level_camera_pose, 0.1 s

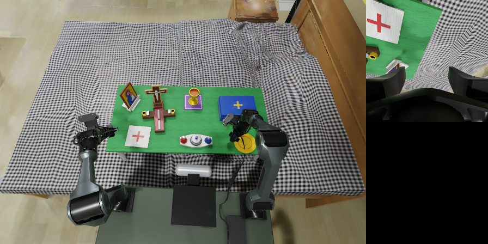R 309 1068 492, -3 100 3, -65 0 -76, 65. L -356 887 419, -15 85 50, -96 0 -29, 71. Camera 1347, 1 88 47, 100 -2 0
R577767373497600503435500424065 L411722355485585550404500471071

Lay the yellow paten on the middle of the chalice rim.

R579767372498600502434500424066
